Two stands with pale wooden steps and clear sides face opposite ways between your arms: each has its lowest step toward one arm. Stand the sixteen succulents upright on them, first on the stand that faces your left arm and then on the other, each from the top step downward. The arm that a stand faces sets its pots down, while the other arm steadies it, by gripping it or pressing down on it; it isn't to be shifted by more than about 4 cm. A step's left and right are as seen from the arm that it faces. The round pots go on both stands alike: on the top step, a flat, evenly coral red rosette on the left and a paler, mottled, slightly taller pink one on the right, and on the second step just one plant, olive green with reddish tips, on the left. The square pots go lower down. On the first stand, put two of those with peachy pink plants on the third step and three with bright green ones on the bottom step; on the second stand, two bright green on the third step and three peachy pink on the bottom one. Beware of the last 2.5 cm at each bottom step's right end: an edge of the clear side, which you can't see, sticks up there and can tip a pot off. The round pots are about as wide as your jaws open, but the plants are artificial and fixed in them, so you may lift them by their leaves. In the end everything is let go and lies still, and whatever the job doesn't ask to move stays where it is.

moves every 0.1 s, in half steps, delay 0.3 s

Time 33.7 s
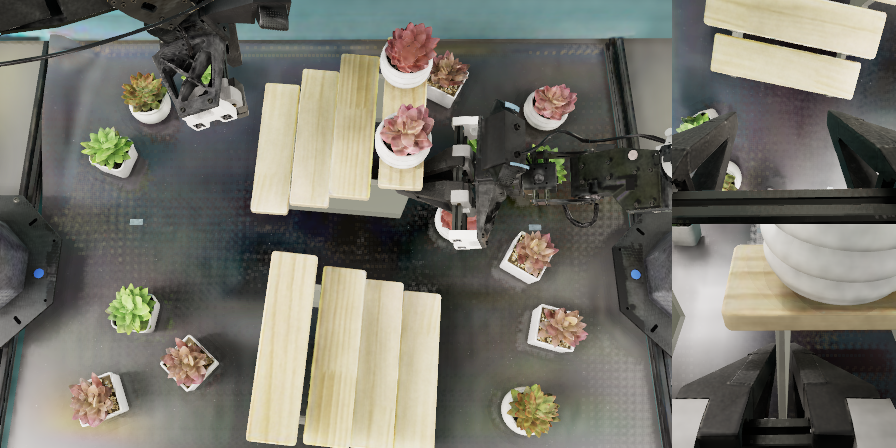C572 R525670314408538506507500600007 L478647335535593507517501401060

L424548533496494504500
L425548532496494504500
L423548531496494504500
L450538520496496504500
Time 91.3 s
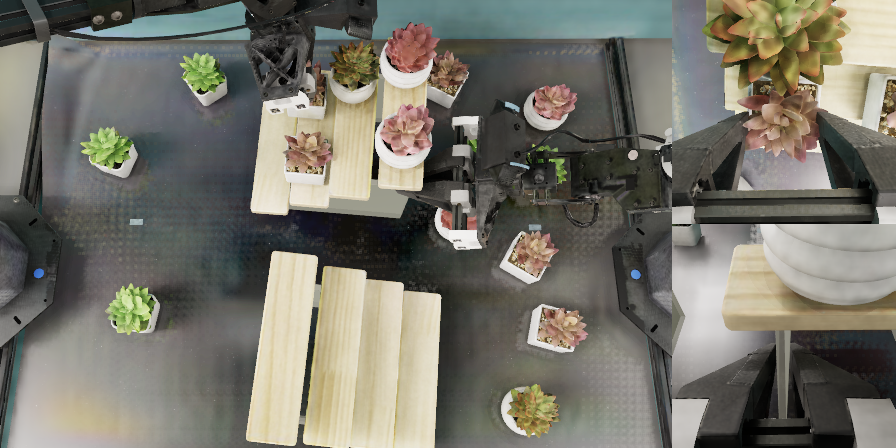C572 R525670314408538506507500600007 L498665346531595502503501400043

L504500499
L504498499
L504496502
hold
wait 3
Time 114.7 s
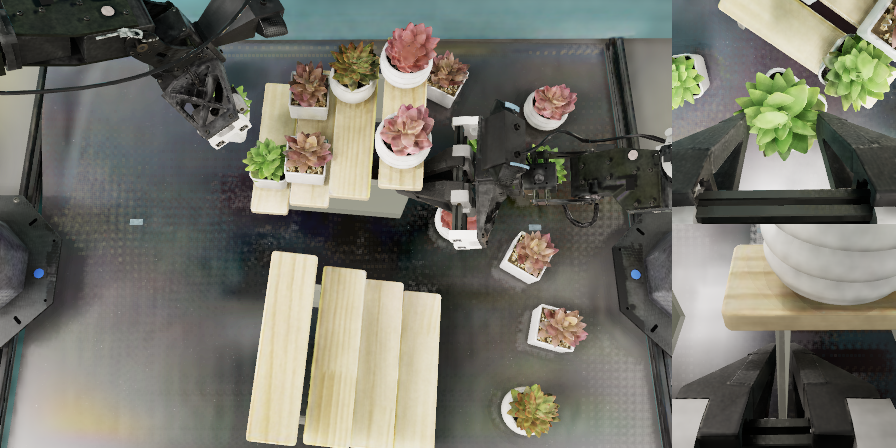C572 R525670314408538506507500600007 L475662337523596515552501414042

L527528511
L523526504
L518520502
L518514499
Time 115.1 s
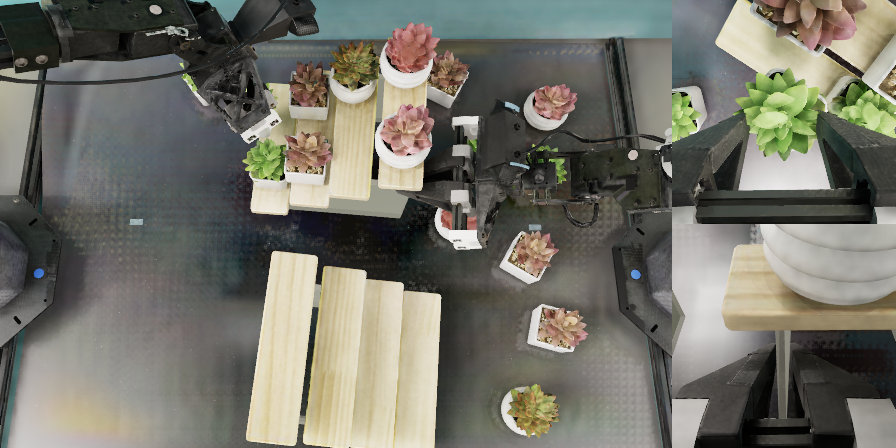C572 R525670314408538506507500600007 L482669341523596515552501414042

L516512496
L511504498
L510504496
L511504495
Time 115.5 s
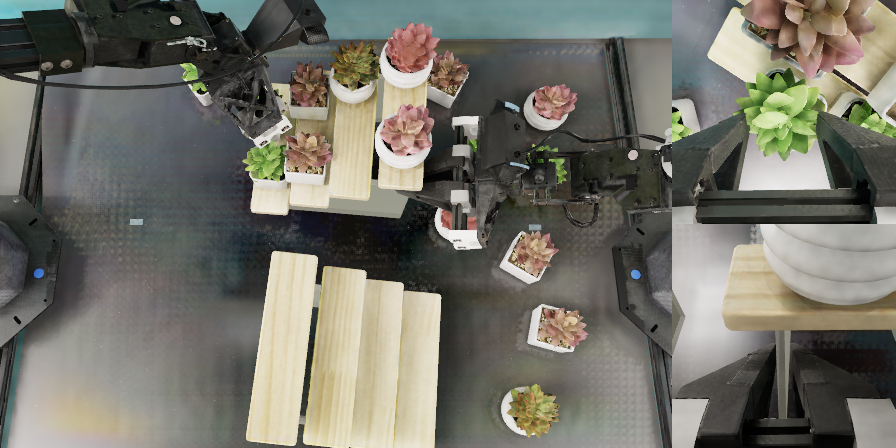C572 R525670314408538506507500600007 L484673341523596515552501415042

L510508493
L507508493
L504504493
L502500496
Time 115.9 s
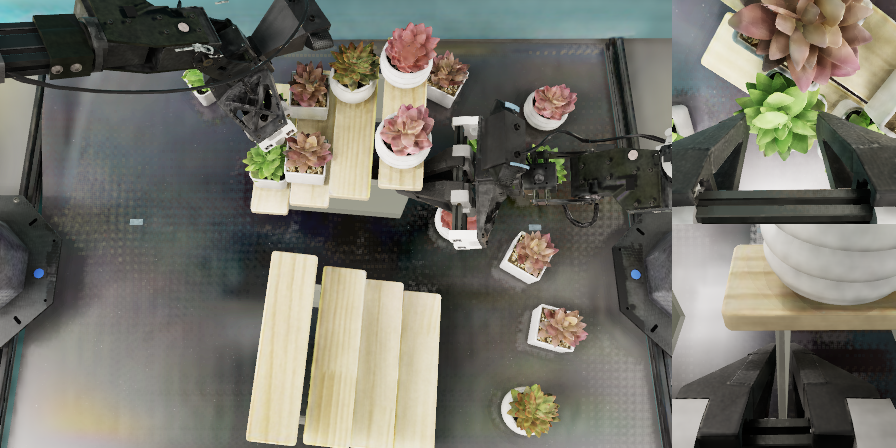C572 R525670314408538506507500600007 L485675341523596515552501415042

hold
L502498496
L500498494
L499498496
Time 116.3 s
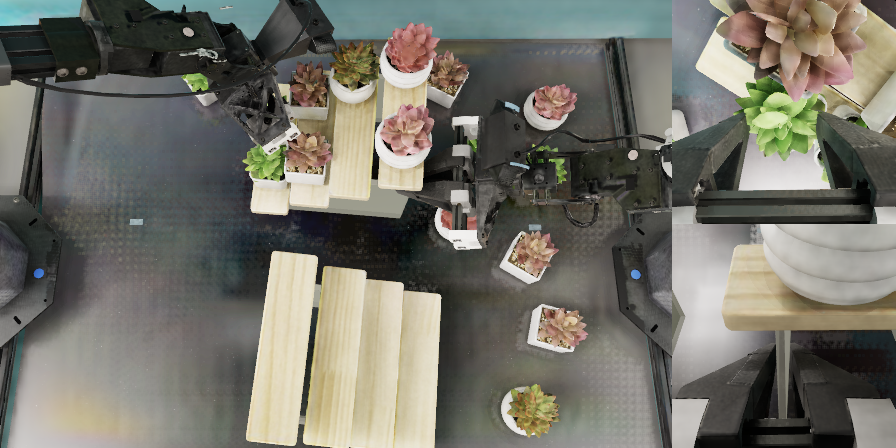C572 R525670314408538506507500600007 L486676341524596516552501415042

L499500496
L499498496
L499500496
hold
L499498496
hold
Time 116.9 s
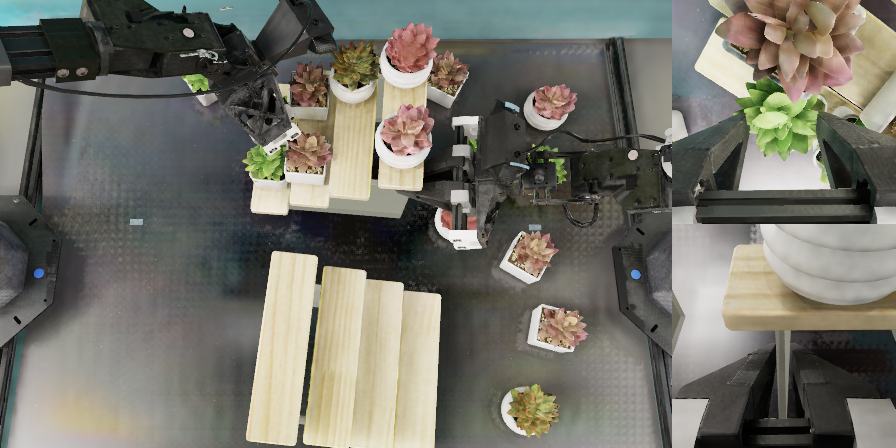C572 R525670314408538506507500600007 L486676340524596516553501415042

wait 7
L501504499
L504506496500498500490
L504506496500498500514
L504506496500500500510
L501506499500500500507
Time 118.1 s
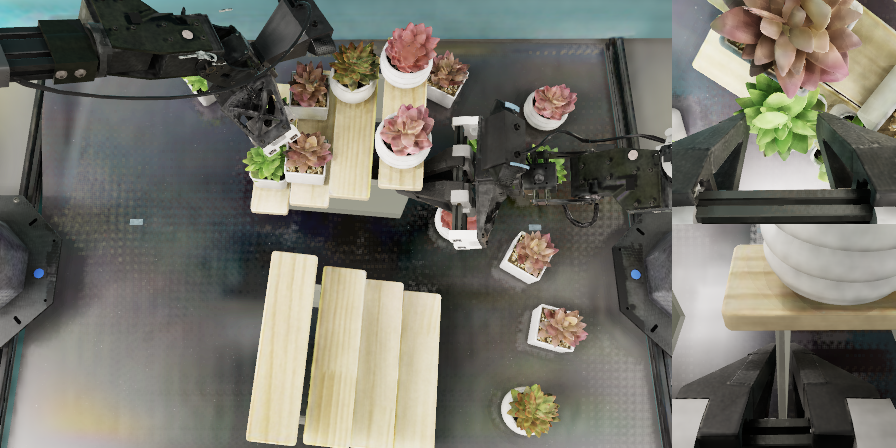C572 R525670314408538506507500600007 L486676340524596516553500415042

L501506501
L500506503
L500504503
L496470501
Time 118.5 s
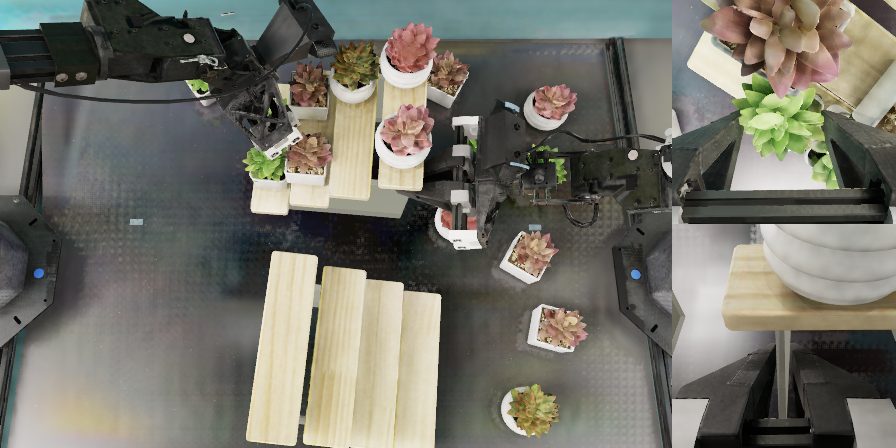C572 R525670314408538506507500600007 L487676339525596516553500415051

L492440497
L483434505
L477444516503500494500
L458466534504498493510
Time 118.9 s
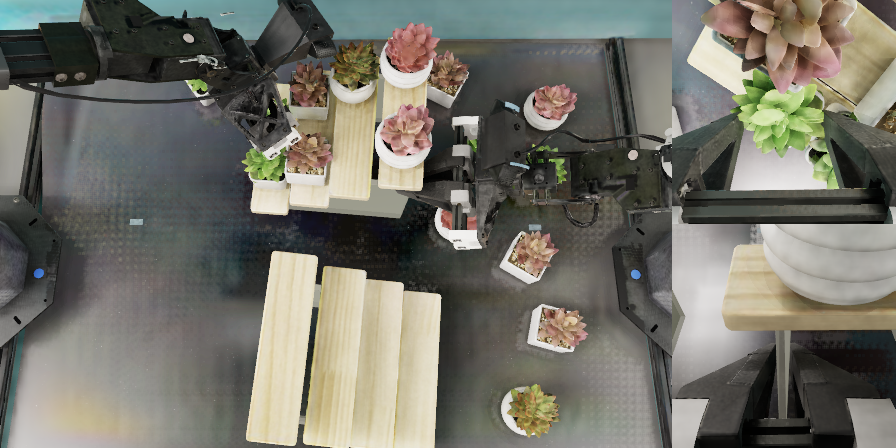C572 R525670314408538506507500600007 L485674338522596515554500416051

L438480547504494493510
L435490547503494494506
L435494547504494493500
L433500546504494493500
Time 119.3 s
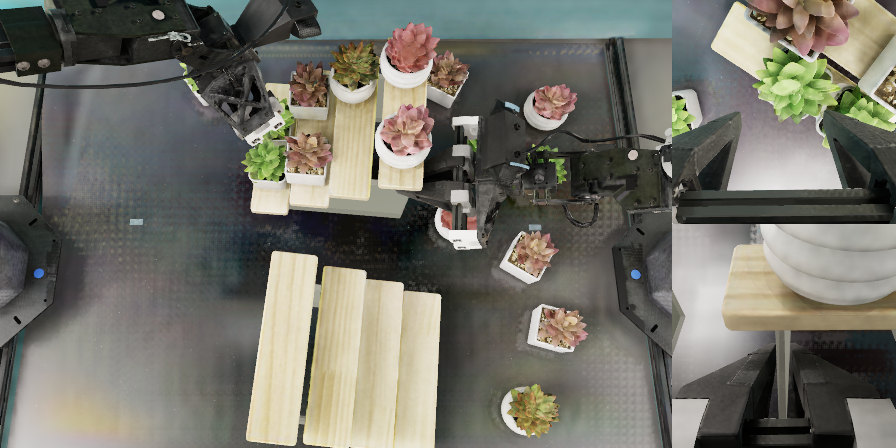C572 R525670314408538506507500600007 L479667342525595516553501415059

L435502545504494493500
L435504545503494494500
L441506542503494494500
L448508538502494496500
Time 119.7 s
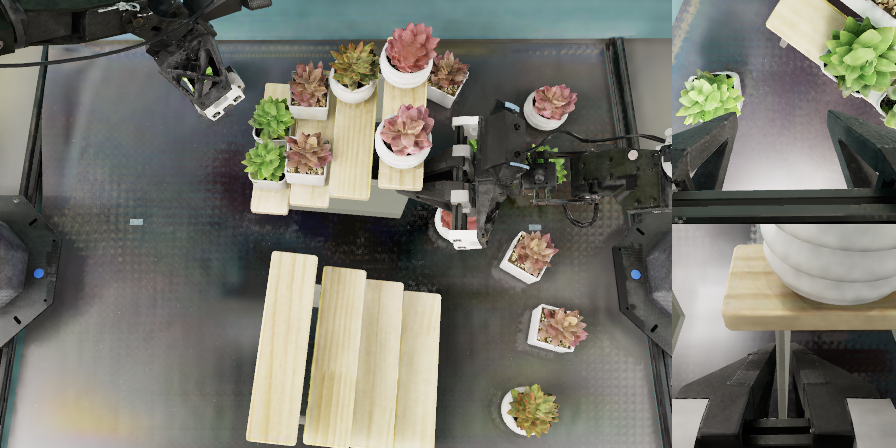C572 R525670314408538506507500600007 L468668350527594519555501417060

L459504530502496496500
L468506524
L475508523
L480510519
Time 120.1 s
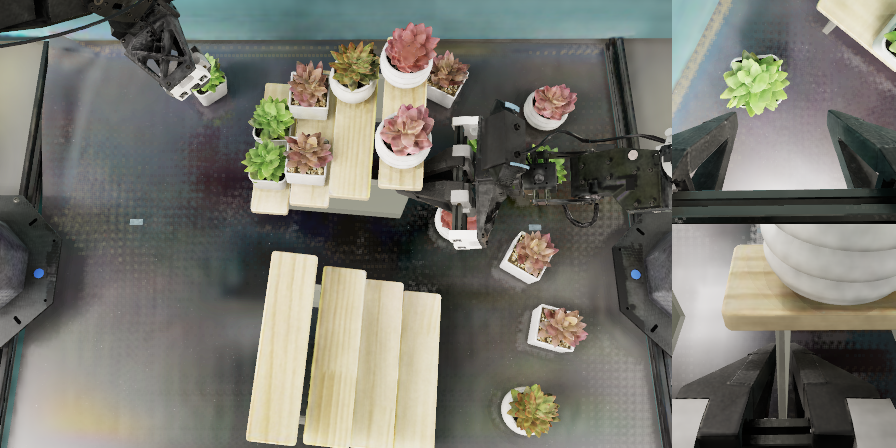C572 R525670314408538506507500600007 L459669356529593521557501418060

L482512516
L485512514
L491514511
L497520508
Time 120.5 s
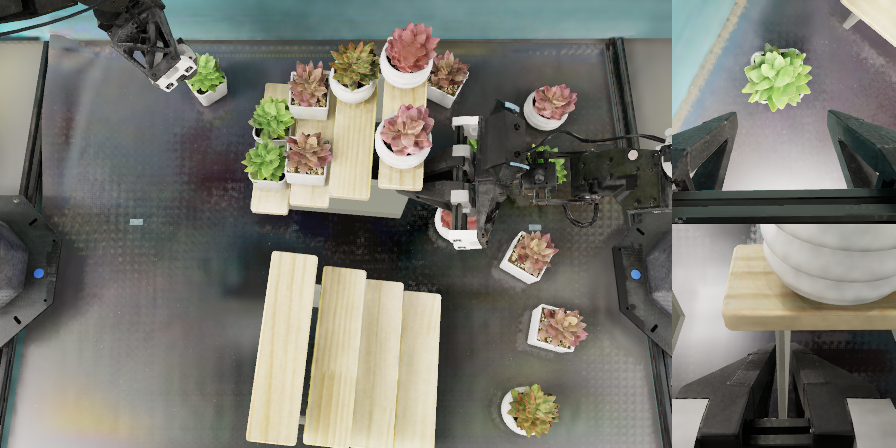C572 R525670314408538506507500600007 L456670359530593521557501418060

L498524507
L500522506
L500514506
L499510501
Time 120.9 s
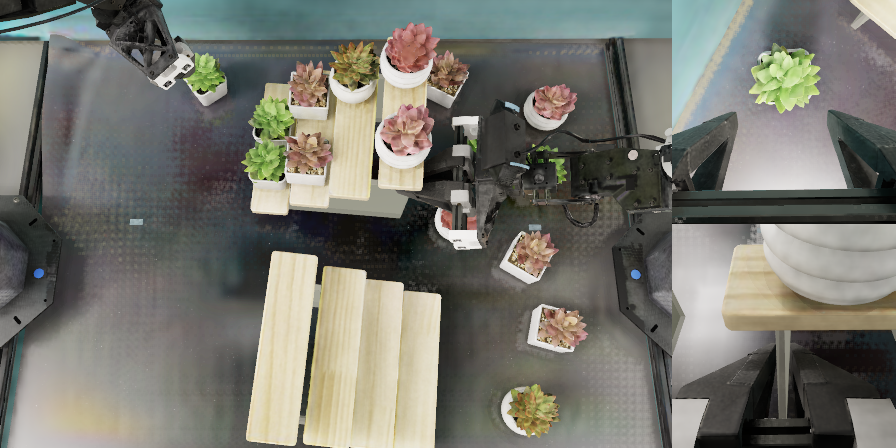C572 R525670314408538506507500600007 L455672360530593522557501418060

L497506503
L497506503
L497506503
L499506501
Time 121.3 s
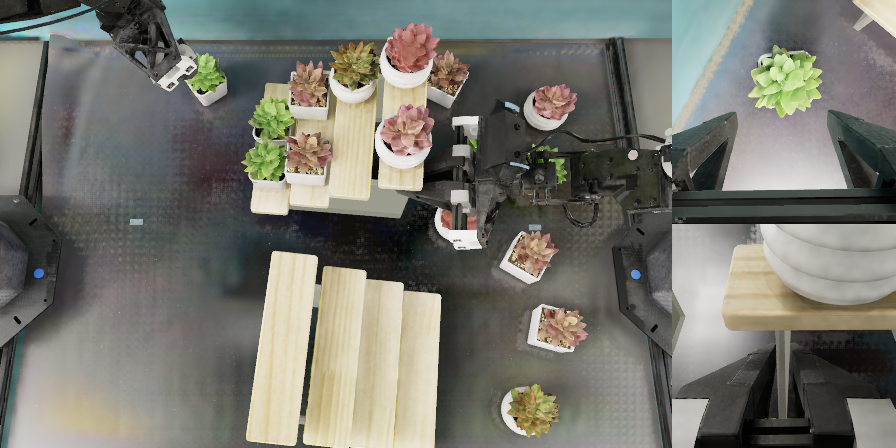C572 R525670314408538506507500600007 L456673360530593521557500418060

L497506503
L497504503
hold
hold
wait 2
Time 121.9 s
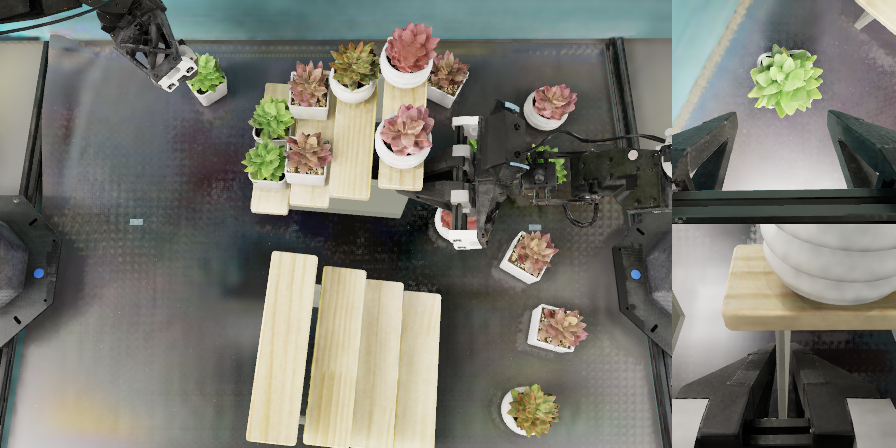C572 R525670314408538506507500600007 L455674360530593521557500418060

hold
L510528505
L520554509
L521556505
L521548502
L520542501
L517534501
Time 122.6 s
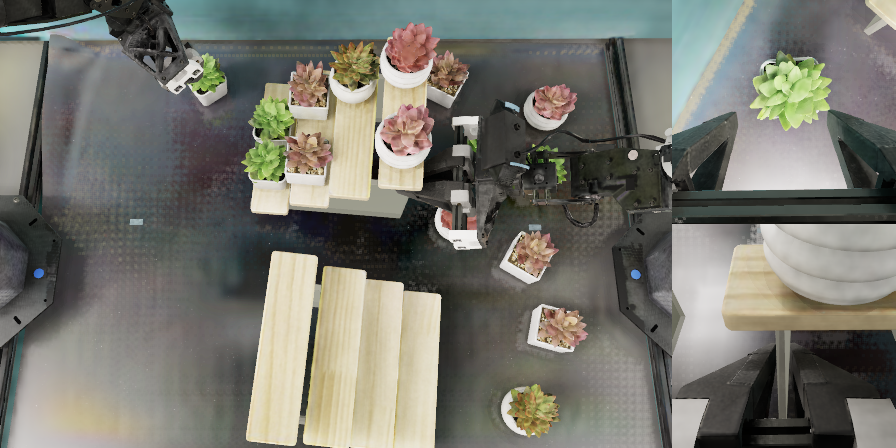C572 R525670314408538506507500600007 L457681363529593522559500419060

L516522499
L511510498501502499460
L510502496501502499460
L507500493500502500460
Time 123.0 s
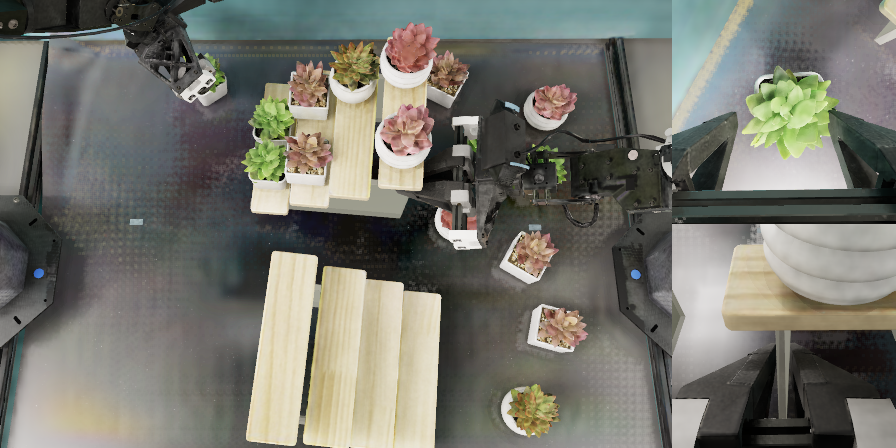C572 R525670314408538506507500600007 L459687364529593521559500419060

L506500495500502500460
L507500493500502500460
L507500493500502500460
L506486492
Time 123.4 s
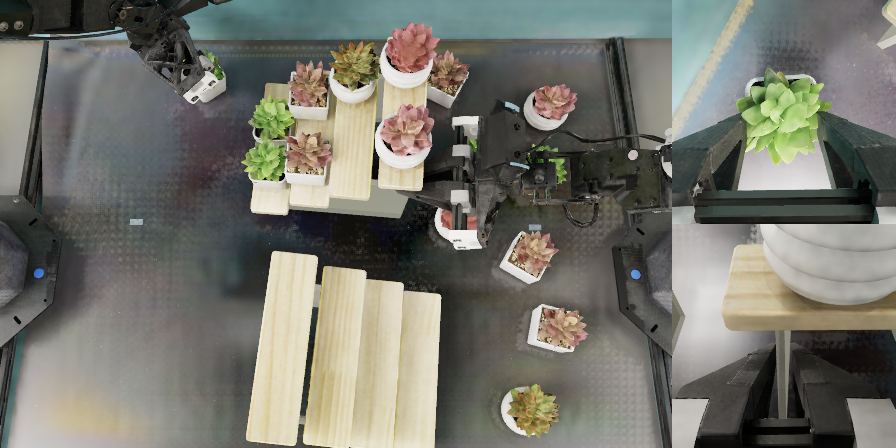C572 R525670314408538506507500600007 L459687364530593522559500419043

L503474494
L504436499
L504400504
L508412512504500496490
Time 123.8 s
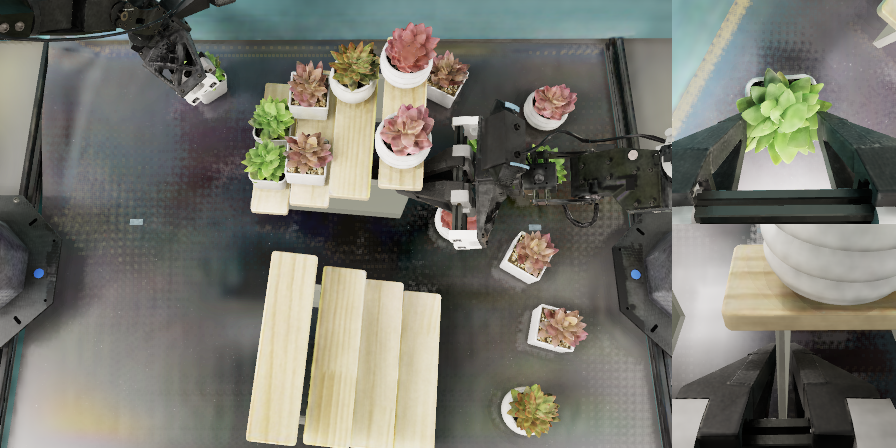C572 R525670314408538506507500600007 L459687362529594520558500418043

L507448510504500496490
L505474509
L504478510506500497490
L505478511506500497490
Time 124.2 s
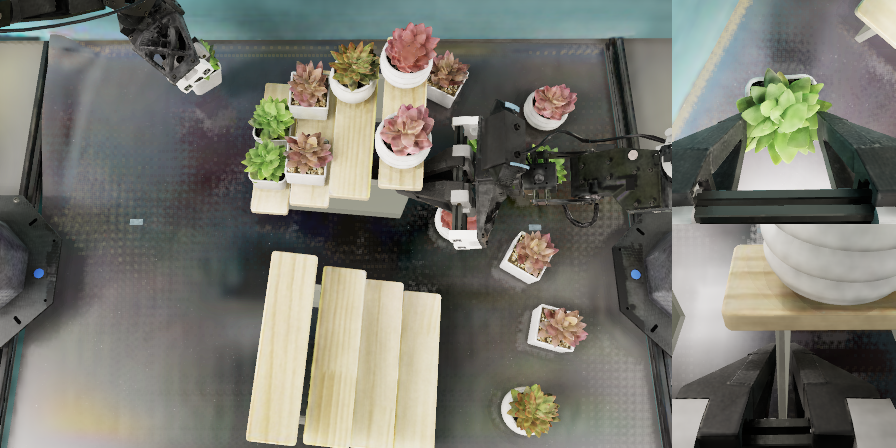C572 R525670314408538506507500600007 L459678362528594519558499418043

L507478510504498496490
L507482507
L504490504
L501494504
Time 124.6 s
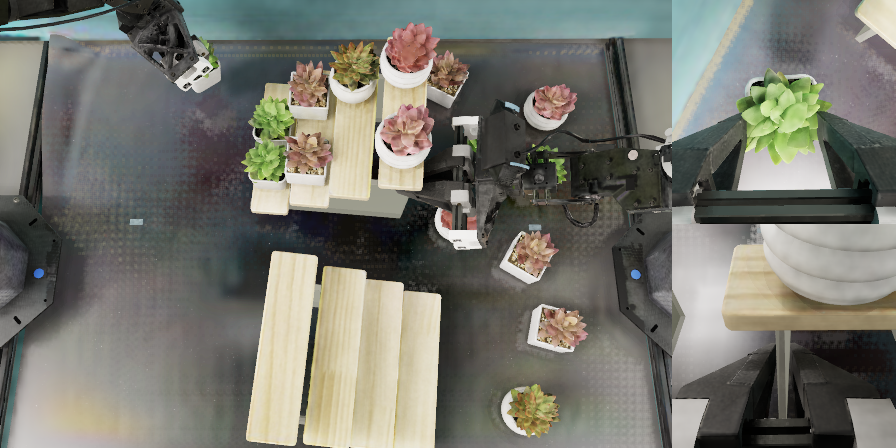C572 R525670314408538506507500600007 L459676362529594520558500418043

hold
hold
hold
L503476500501516499490
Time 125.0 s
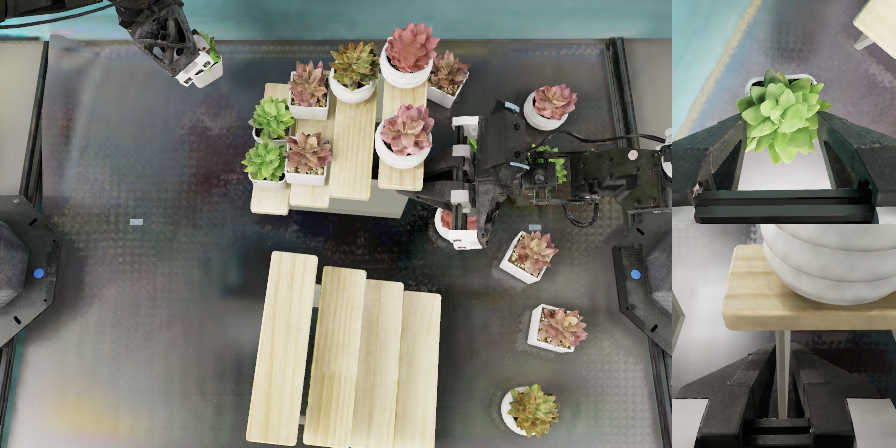C572 R525670314408538506507500600007 L460675363529593521558500418043

L506452500501528499490
L516446496500536500490
L518450499500536500490
L530464494500538500490
L537474493497538500490
L543490490497538500490
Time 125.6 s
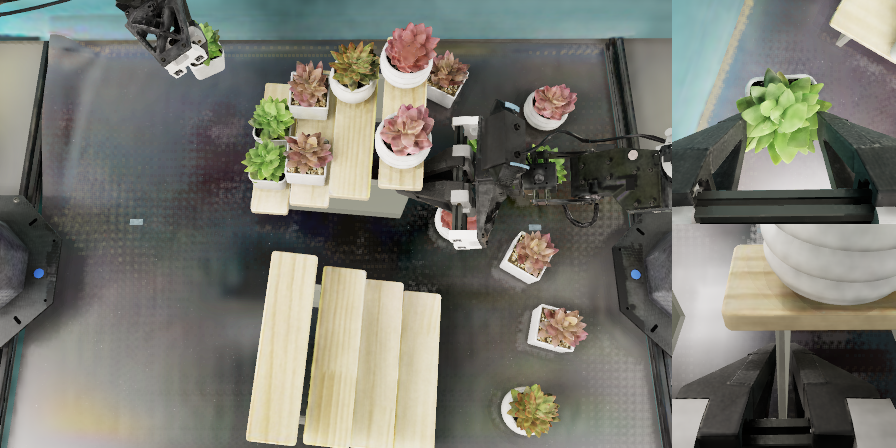C572 R525670314408538506507500600007 L463666362533593515539501408043

L547504486496538501490
L552514482496540501490
L554520482497540503490
L557532482497538503490
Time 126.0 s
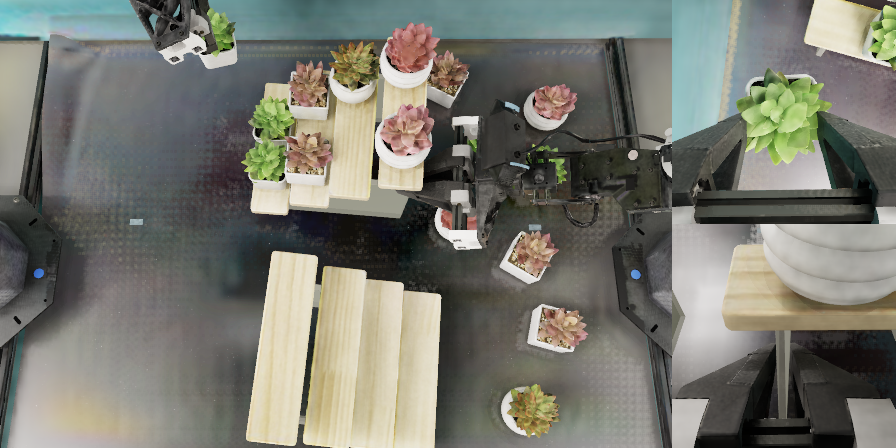C572 R525670314408538506507500600007 L469662361537593508517501401043

L557538479496534501490
L540530484496524501490
L529532487496512501490
L524536488
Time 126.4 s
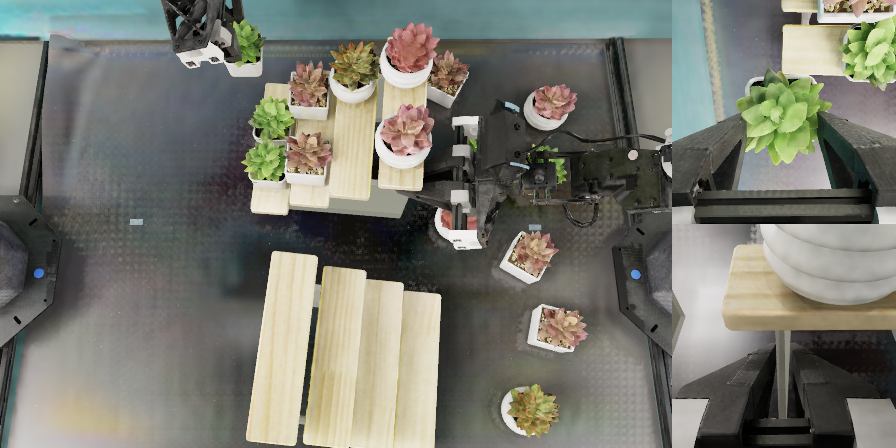C572 R525670314408538506507500600007 L479665358537593499493501400043

L523538487
L520534487
L515530489
L512528489
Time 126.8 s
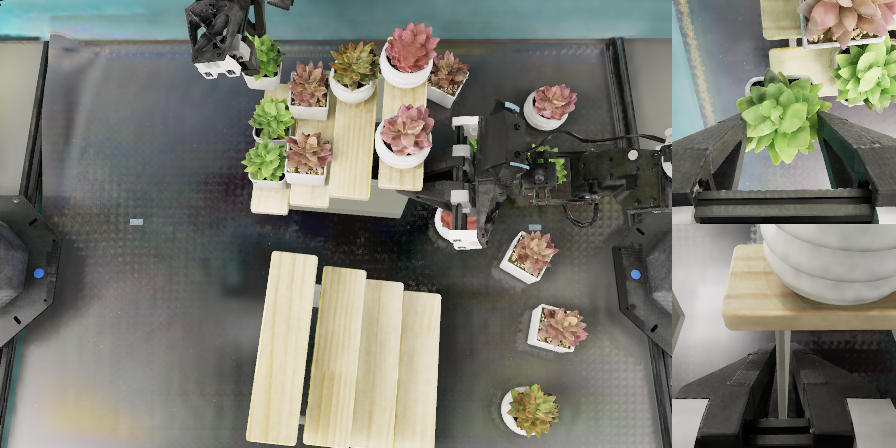C572 R525670314408538506507500600007 L483669357537593496488501401043

L509528489
L506530489
L503530489
L500530489
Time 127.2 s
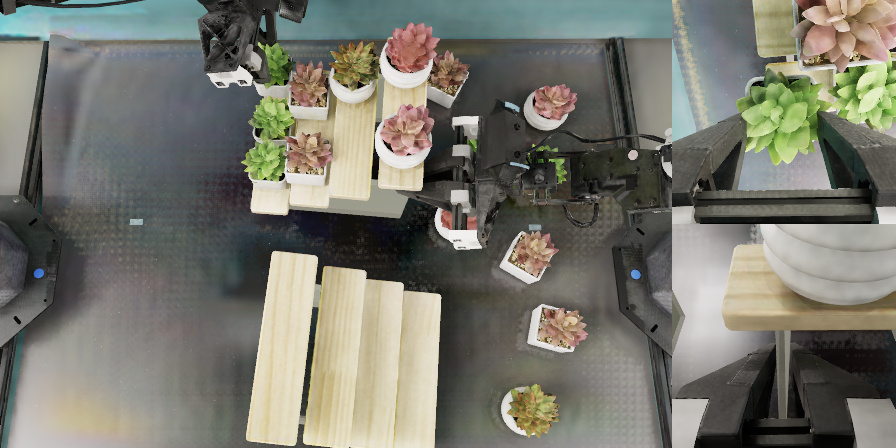C572 R525670314408538506507500600007 L486671356537593496487501401043

L499526487
L498522489
L496520487
L495520489
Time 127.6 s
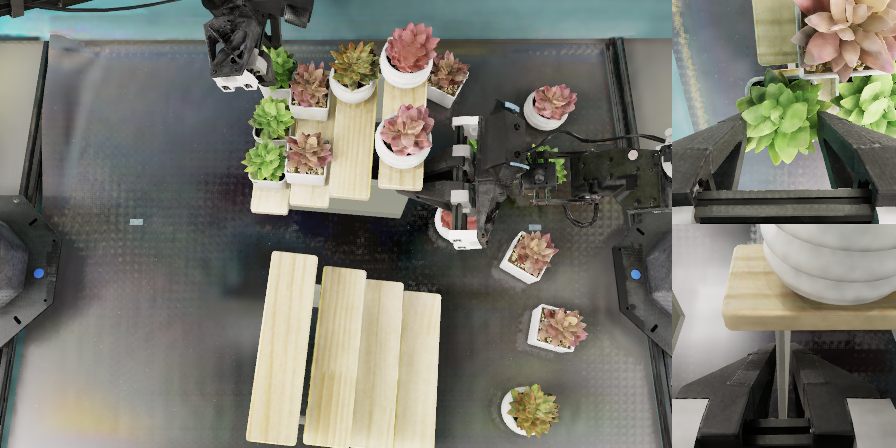C572 R525670314408538506507500600007 L487673356538593497488502401043

L495520489
L496518490
L497514491
L500508494
L497504497
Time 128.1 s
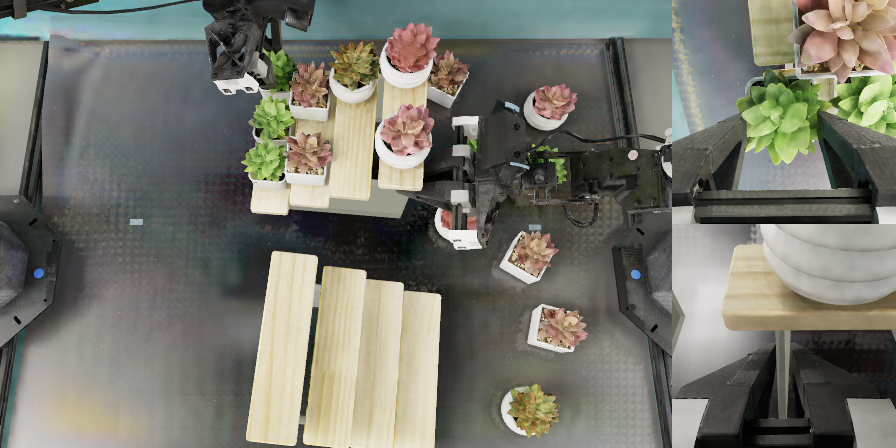C572 R525670314408538506507500600007 L487674355537593496488501401043

hold
hold
hold
hold
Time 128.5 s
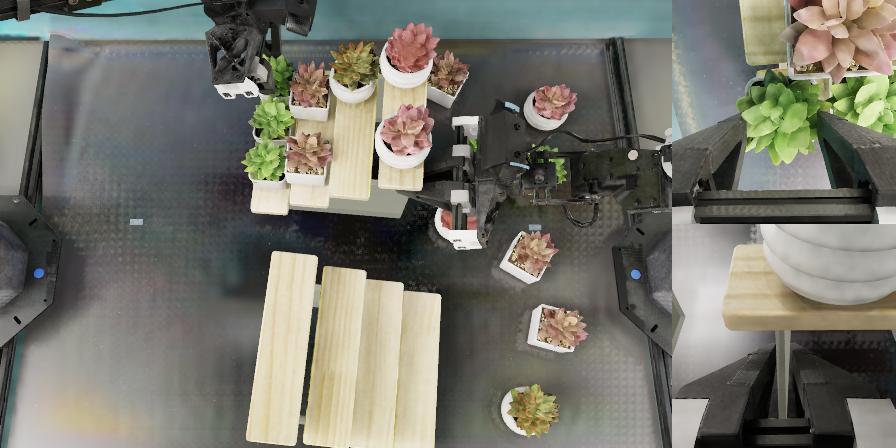C572 R525670314408538506507500600007 L487676354536593495488499401043

hold
hold
hold
L503506500
L507512502
L507510502500500500514
L506506500501500499509
L503502500503500500506
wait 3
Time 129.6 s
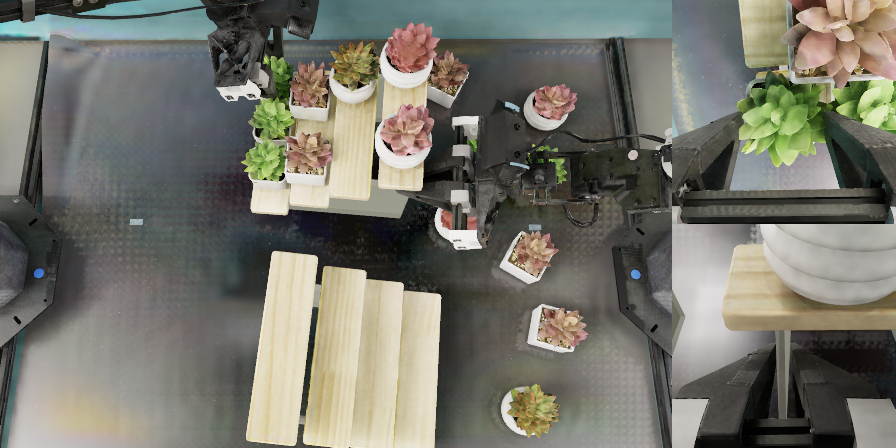C572 R525670314408538506507500600007 L487677354537593495488500401052

L494470503
L489442502
L491438505
R500500500500500500530 L497444500504488493500
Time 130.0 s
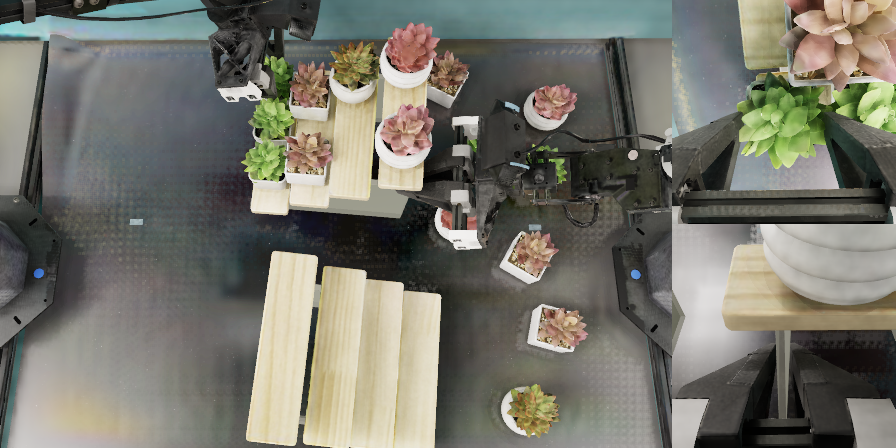C572 R525670314408538506507500600007 L487677354536593495488500401051

R500500500500500500530 L498458489503474492500
R500502500499500499522 L497468473503464489500
R500500500500500500505 L497478462503462486500
R528494501499506496526 L499482455506466483485
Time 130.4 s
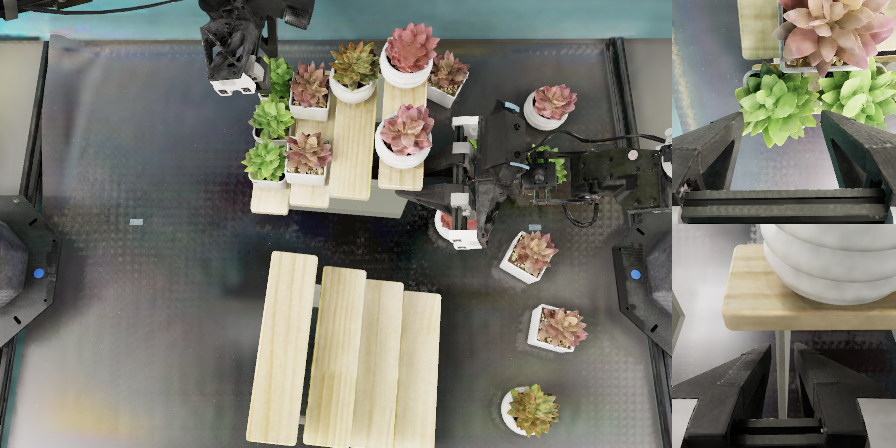C572 R525670314408538506507500600031 L485670353537593497496499400051

R558488498497510491526 L499484452508468482485
R561484495497510491514 L500486462506476486492
R548492496496512481500 L497488450506482480500
R538500494494516473500 L495490436509482475500
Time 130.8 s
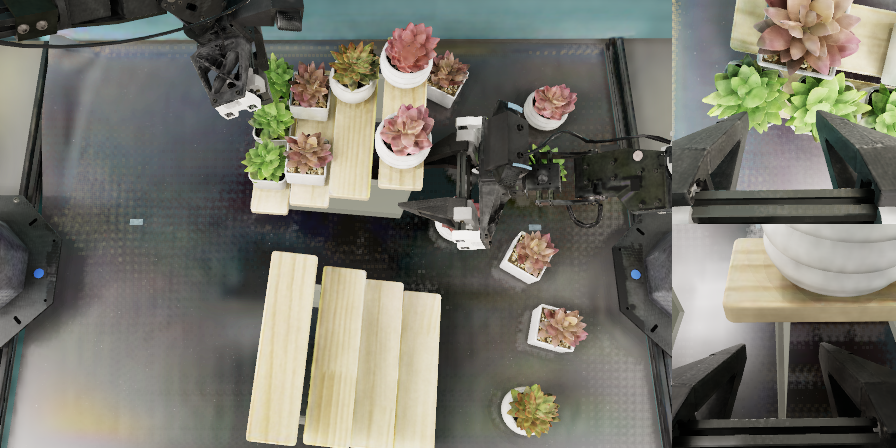C572 R529669314409541508509499600059 L485668345544590508519499402038

R527502491495512474500 L498490442511486476500
R522502488494510476500 L501492436512494475500
R517496492492512474500 L498496431512500472500
R514492492494510476500 L498494431512504472500
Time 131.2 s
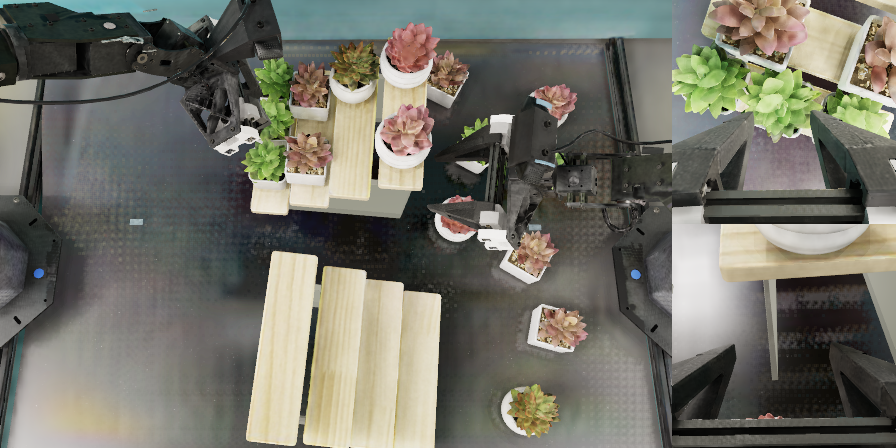C572 R538669314417553515517499599060 L485667335553583517531499405037

R514490492494508473500 L500496426512510472500
R516492491493508469500 L498498425512512469500
R510492490491506476500 L498500439509512475500
R512492489487504474500 L499498438508516473500
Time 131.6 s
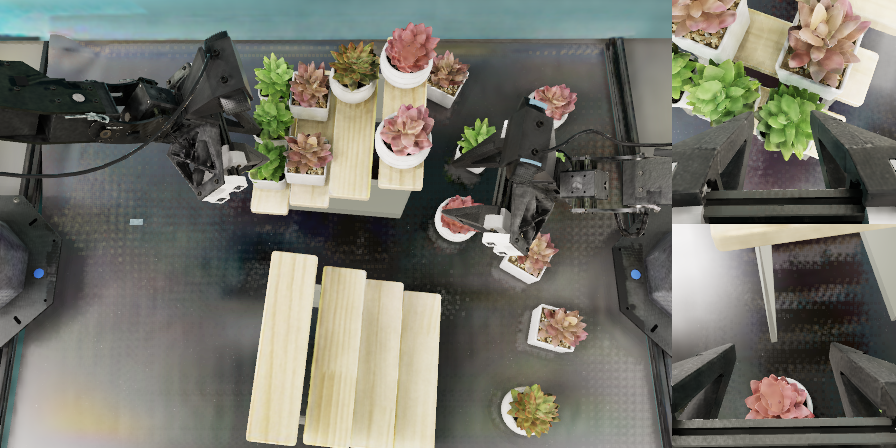C572 R542670314428567519525499597060 L484666322566572521530500405037

R516490488488502470500 L499500429507520472500
R512490489492502477500 L500500442508520479500
R516492491492498474500 L501502436508524479500
R519492488491494470500 L501504431508526476500
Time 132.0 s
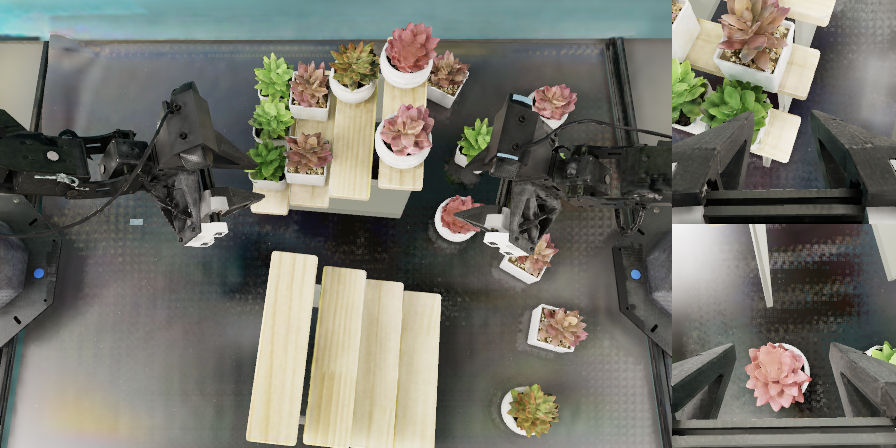C572 R547671312444581516527499596060 L484666310579559518523499403037

R514494492492494477500 L502504443505520482500
R520500492496498487500 L502508446503520486500
R524504494497498494500 L500510448502520487500
R529506492 L502510446502520487500
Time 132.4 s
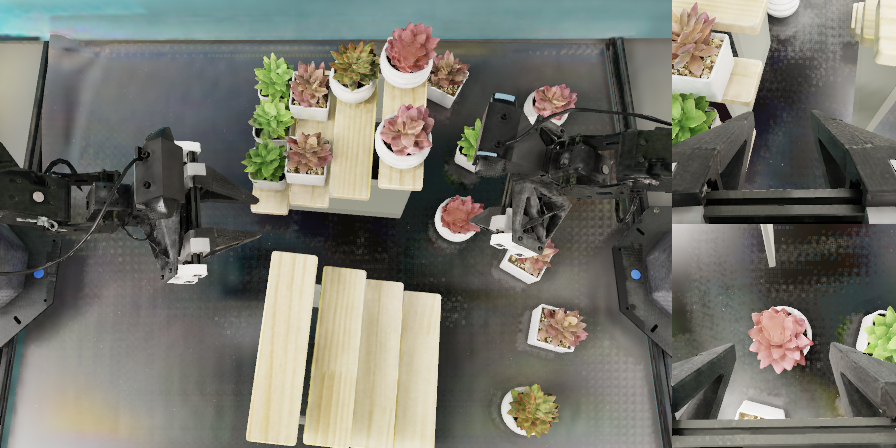C572 R551671310458590511525500597060 L484665298588546508509500400037

R531510493 L501510455502518490500
R516510496 L503512465500514494500
R504512499 L504514472500510500500
R499510501 L505514476501508501500
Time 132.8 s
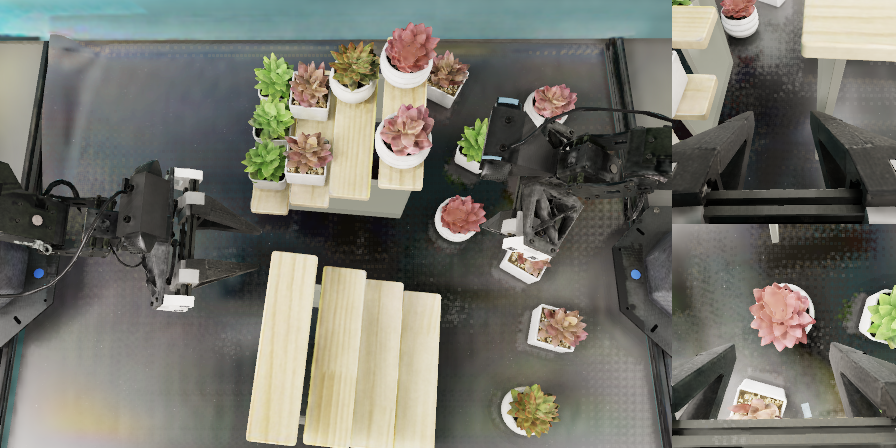C572 R555672309460591510524500597060 L485665290592539499498501400037

R500512500 L505512479501508501500
R500514500 L508510482501506501500
R500512500 L508506482500506500500
R500512500 L509504480501508499500
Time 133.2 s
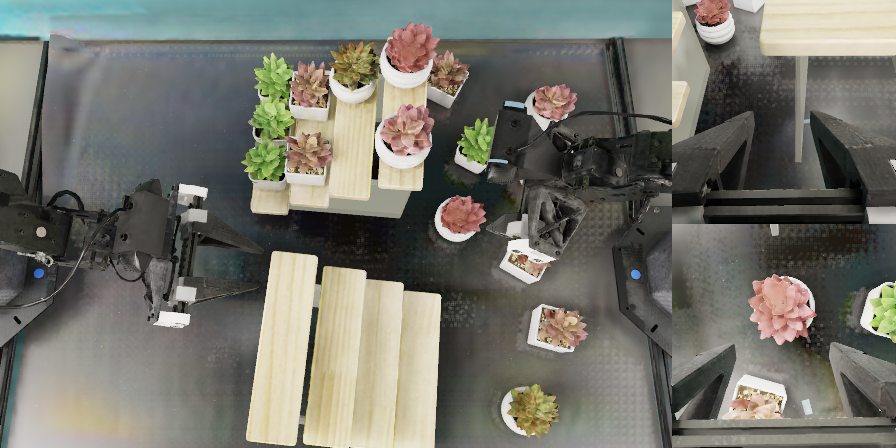C572 R556673309459591510524500597060 L485666286592538494493500400037

R501512499 L510502485501506499500
R501508499 L509502492
R500506500 L507502496
R501506499 L509500497
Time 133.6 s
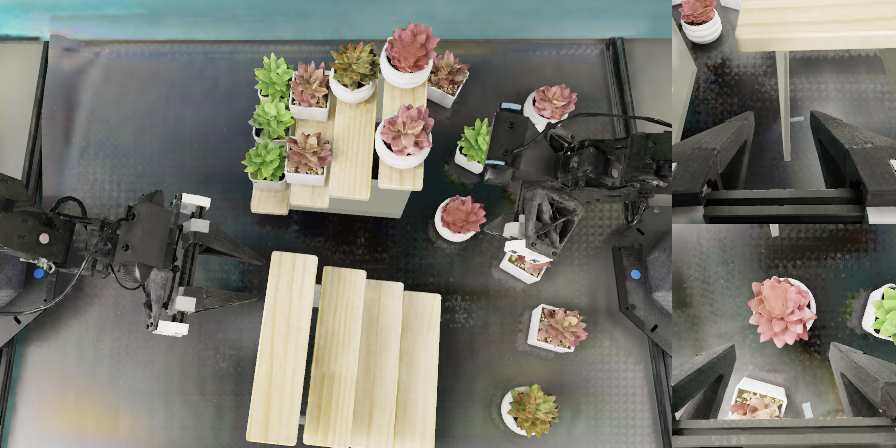C572 R555674309459591510524500597060 L485667283592538491490500400037

R501506499 L507500499
R501504499 L509498497
R503504500 L504502499
hold
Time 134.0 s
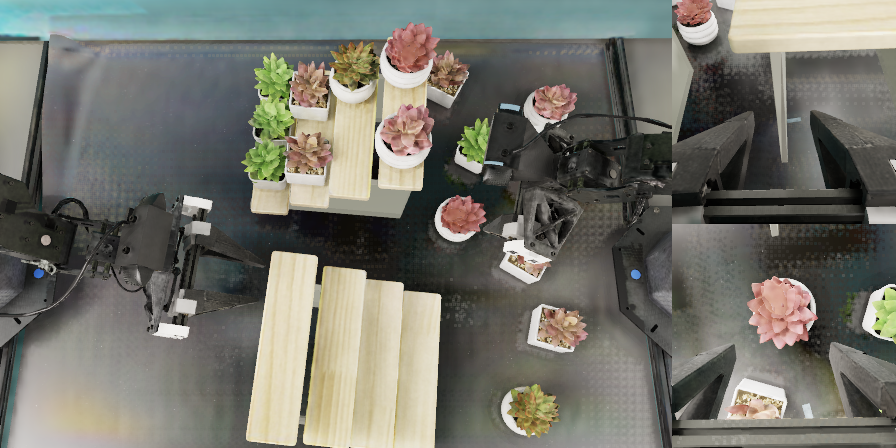C572 R555674309459591510524500597060 L486667283592538491490501401037

hold
hold
hold
hold
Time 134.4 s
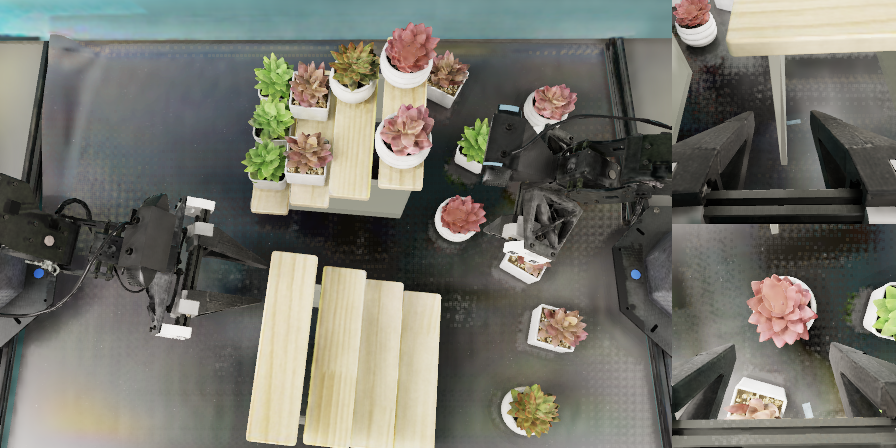C572 R555675309460591510524500597060 L486668282592538490489501401037

hold
R489526505 L517504501
R474552510 L533508500
R471558513 L535510500500498500500
R476550509 L534508501
R478542509 L533508497
R483532505 L527506499
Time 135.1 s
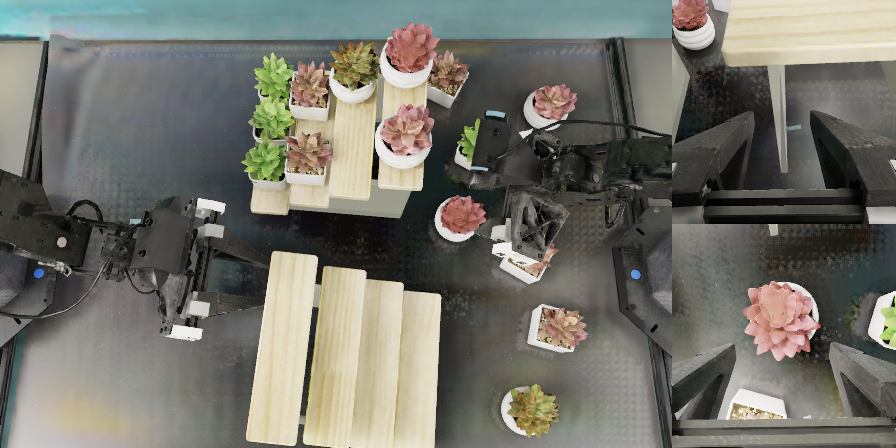C572 R552682310460591510524500597060 L490669282592538491490501401037

R486524505 L521504499
R491512503500500500460 L513500499
R494502503500500500460 L506500500
R494496503501500501460
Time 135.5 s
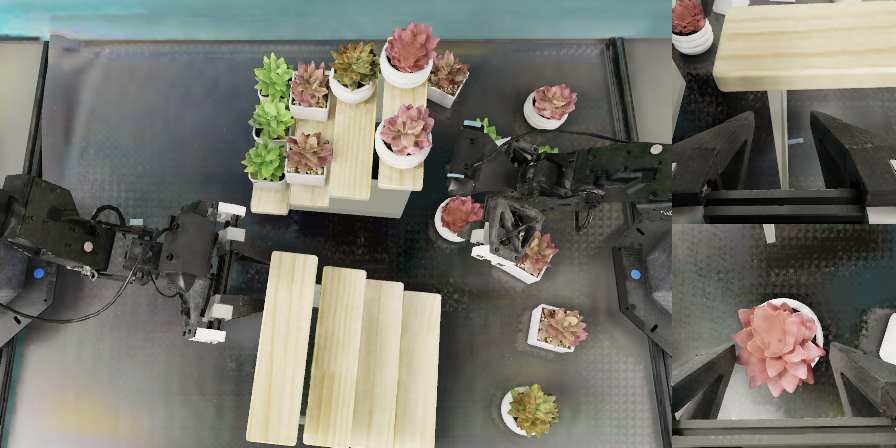C572 R549688311461592509524500597060 L495671282592538491490500400037

R494496503501500501460
R494496503501500501460
R493494501501500501460
R496482501 L500496500501500499463
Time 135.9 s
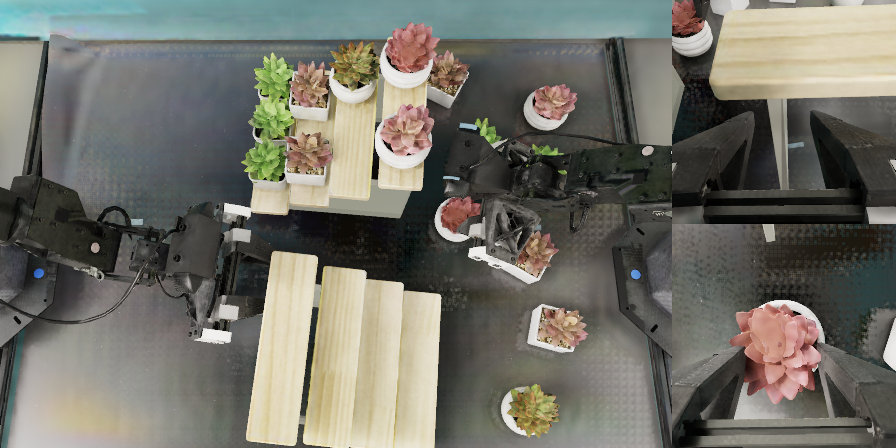C572 R549689311461592509524500597043 L496671282592538491490500400037

R496468501 L500498500501500499463
R492452500 L500498500500498500478
R490448501 L499498499500500500494
R490454501 L500498500500500500494
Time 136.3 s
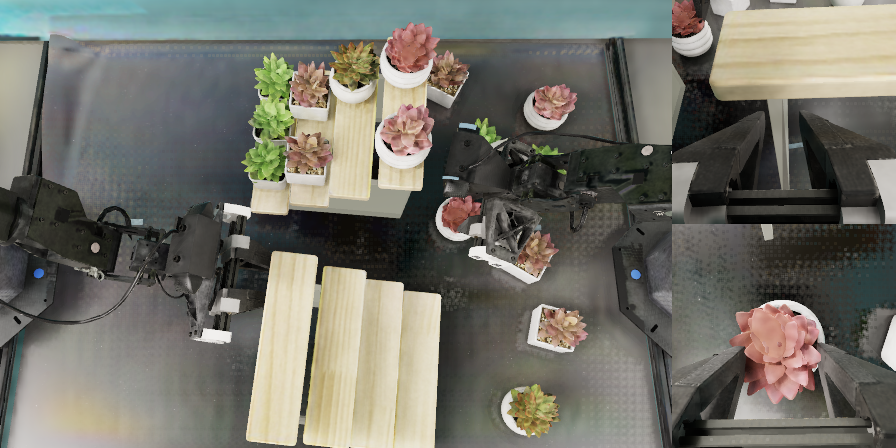C572 R550688311463592509523499597043 L496671282592538491490501400007

R492460500 L500498500500500500494
R492466500
R491466503
R490468501
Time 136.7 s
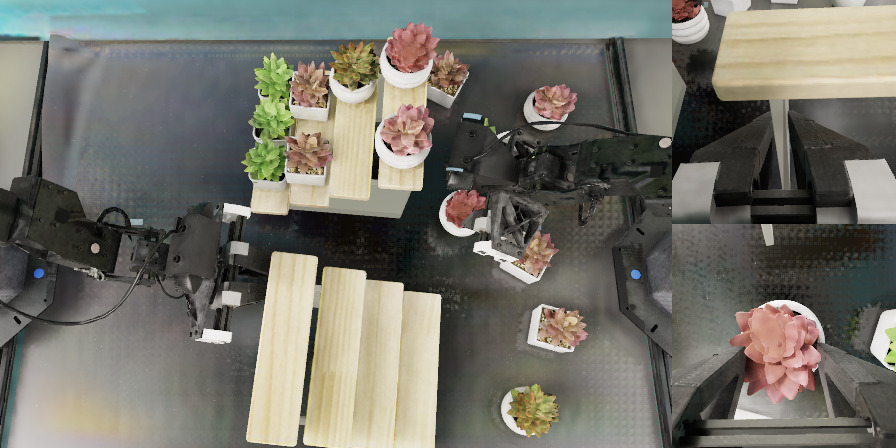C572 R550682311463592510524499597043 L496671282592538492491501400007

R492468500
R492470500
R492474500
R492480500
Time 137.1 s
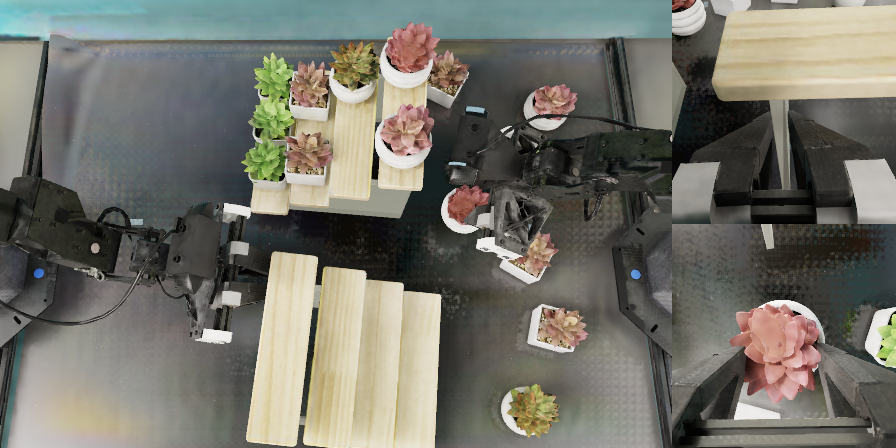C572 R550679311463592510524499597043 L496671282592538492491501400007

R492486500
R490486501
R493486501
R492486500
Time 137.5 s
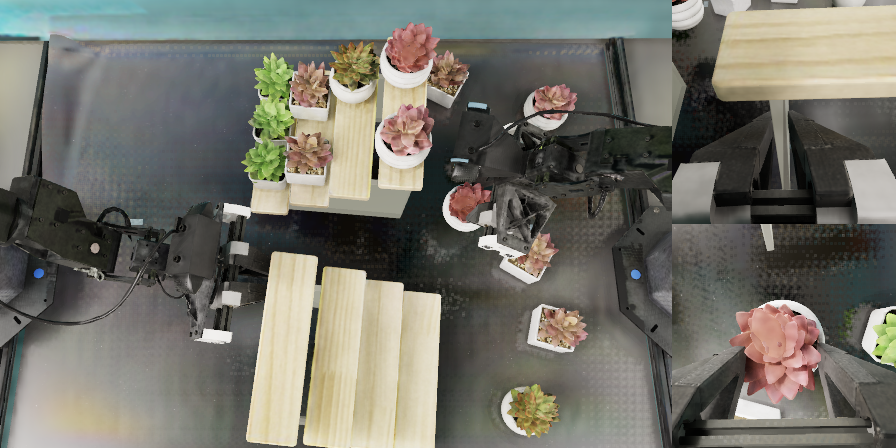C572 R550678312463592510524499597043 L496671282592538492491501400007

R493488501
R497494500
hold
hold
